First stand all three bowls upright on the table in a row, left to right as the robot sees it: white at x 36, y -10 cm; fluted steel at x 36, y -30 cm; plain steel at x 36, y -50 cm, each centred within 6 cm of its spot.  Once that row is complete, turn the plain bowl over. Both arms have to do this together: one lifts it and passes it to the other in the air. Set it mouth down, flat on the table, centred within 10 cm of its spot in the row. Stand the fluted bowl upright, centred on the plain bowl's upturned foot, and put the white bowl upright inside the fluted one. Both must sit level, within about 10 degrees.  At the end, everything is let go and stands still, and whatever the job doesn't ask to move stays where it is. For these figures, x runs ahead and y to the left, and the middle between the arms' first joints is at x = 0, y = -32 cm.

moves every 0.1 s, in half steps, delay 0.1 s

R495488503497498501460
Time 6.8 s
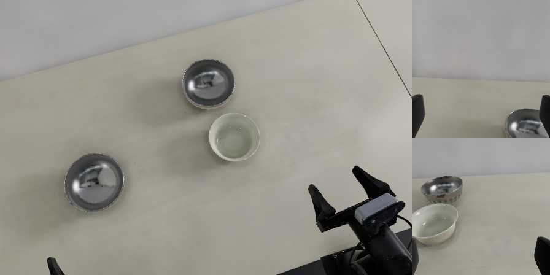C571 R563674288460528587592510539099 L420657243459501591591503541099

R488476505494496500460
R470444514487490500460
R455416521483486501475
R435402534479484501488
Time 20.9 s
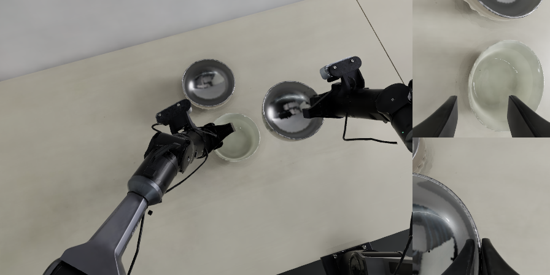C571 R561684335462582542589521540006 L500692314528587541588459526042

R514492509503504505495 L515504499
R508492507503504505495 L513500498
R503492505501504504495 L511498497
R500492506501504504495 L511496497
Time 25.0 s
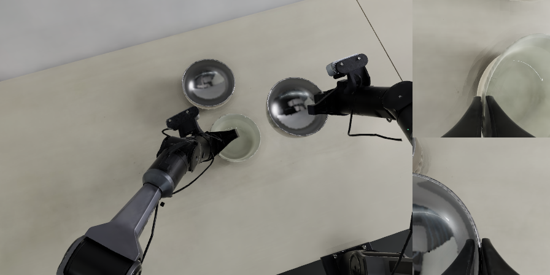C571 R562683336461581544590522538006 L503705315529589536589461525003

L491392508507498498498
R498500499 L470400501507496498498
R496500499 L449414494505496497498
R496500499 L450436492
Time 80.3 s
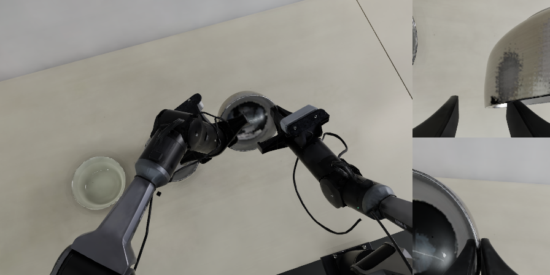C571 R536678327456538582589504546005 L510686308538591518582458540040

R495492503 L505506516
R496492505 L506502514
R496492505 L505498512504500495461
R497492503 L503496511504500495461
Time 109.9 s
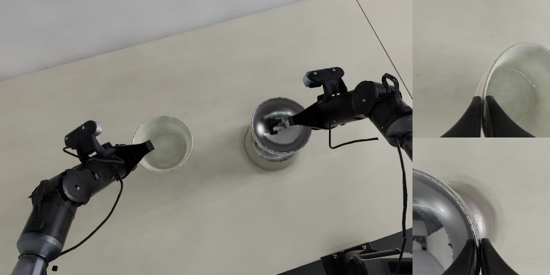C571 R556690325473594521594522526005 L464674303532578554583449523004

R501504498498500499526 L565460515
R501502498498500499518 L568464516
R503492497 L572474517
R504484495 L574482518
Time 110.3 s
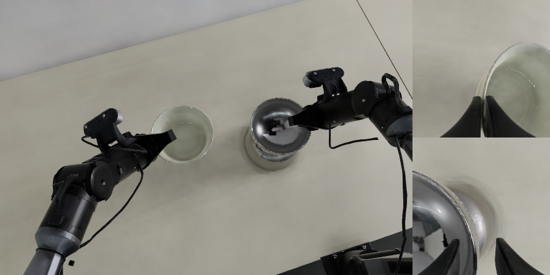C571 R556690325473594521594522525029 L475668305532578554583449523004

R504474493 L578488519
R504476495 L550492514
R512468495 L552496515
R520462492501502498500 L560496517
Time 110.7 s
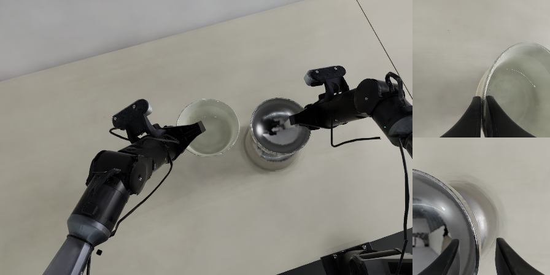C571 R557688324472594520594523525029 L487666308532578554583450524004

R524454491501504498500 L575496522
R520464492 L556496516
R537472491499510497500 L556496516
R554480488499514497500 L563494520
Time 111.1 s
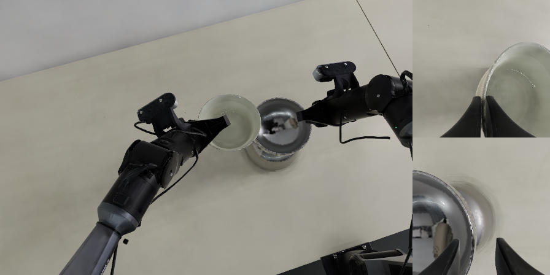C571 R559683324472594521595523523029 L498667311532578553583450524004

R568480486499518497500 L577494523
R551486485499514497500 L558494516
R559494481497516497500 L558494516
R572498479497520497500 L563494520
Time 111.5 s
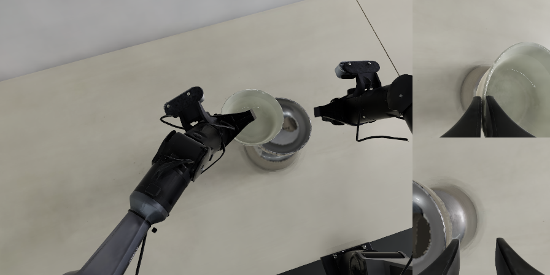C571 R569680323474593525596524512029 L510667314531579553584451524004

R583500478497524497500 L570492523
R562500482497516497500 L554494515
R554500484497512497500 L541500511
R547500484497510497500 L530504512
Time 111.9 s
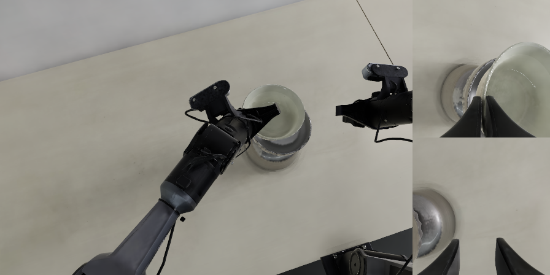C571 R580680322477593528597524500029 L520667316531579553584451524004

R545500483499510497500 L528504511
R537498483499510497500 L524504510
R530498485499508497500 L520500509
R525498489499506497500 L514498509
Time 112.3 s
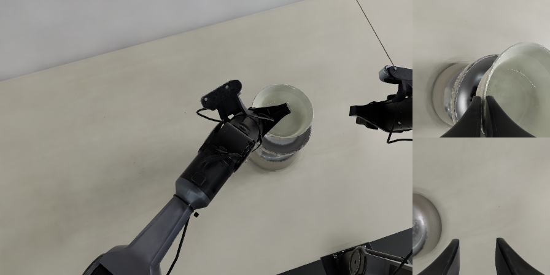C571 R587680320480594529597523492030 L526670318531579553584451524004

R518498489 L508496507
R516498488499502497500 L506498506
R516498488499502497500 L504500506
R516498488496502499500 L504504506
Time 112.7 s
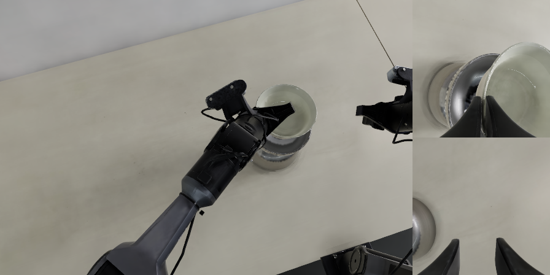C571 R590680320481594530597523489030 L527671318530579553584452525004

R516498490496502499500 L504504506
R509500490 L504500506
R506498494 L503496505506498500498
R502498494 L503494505506498500498
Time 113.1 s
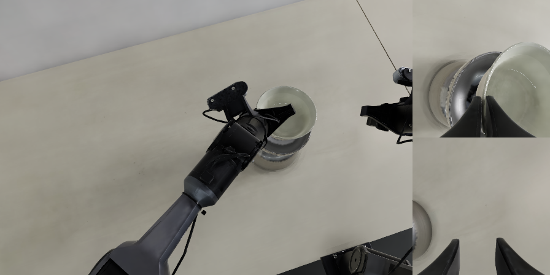C571 R592680319482594530596523487030 L528672318530580552584452525004

R502498494 L502492507
R502498494 L503494505
R502498494 L501494504
R502498494 L500492506
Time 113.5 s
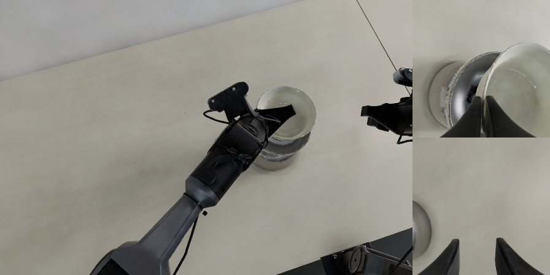C571 R592680319482594530596523486030 L528672318529580553584452525004

R500498494 L500492506
R501498496 L500492506
L500492506
L501492504
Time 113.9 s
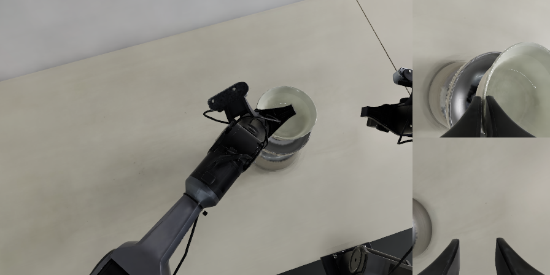C571 R592680319481594529596523487030 L528672318529580553584452525004

L500492506
L501494504
L501494503
L501494503
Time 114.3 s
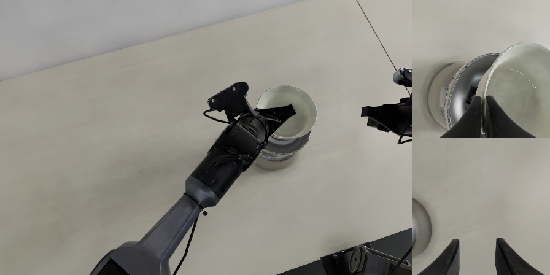C571 R592680319482594529596523487030 L528672318529579554584452525004

L501494503
L501494503
L501494503
L499496502
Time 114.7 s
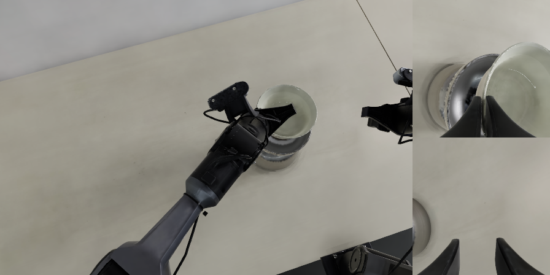C571 R592680319482594529597523487030 L528672319529579554584452525004

L499496502
L499496502
L499494502
L499494502
L499494502
L500494500
L503502499
L503510499504498499498
L506526496507500498498
L509536492511500497498
L510534495512500495498
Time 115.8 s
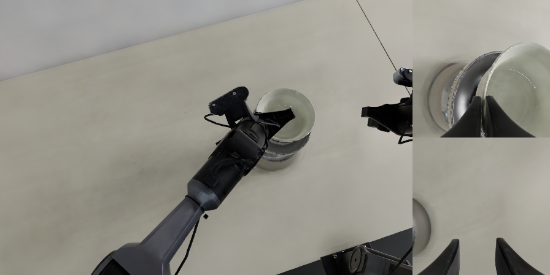C571 R592680319482594529597523487030 L528677318528578555584452525004

L509528497512500495498
L506514500508500494498
L504506501506500496498
L501496503
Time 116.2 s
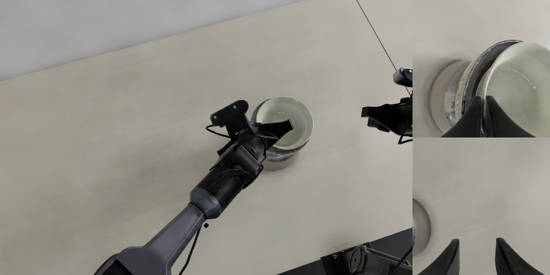C571 R592680319482594529597523487030 L529684317529576558584451523004

L501490503
L499490502503500499532
L499488502503500499532
L499490502503500499521
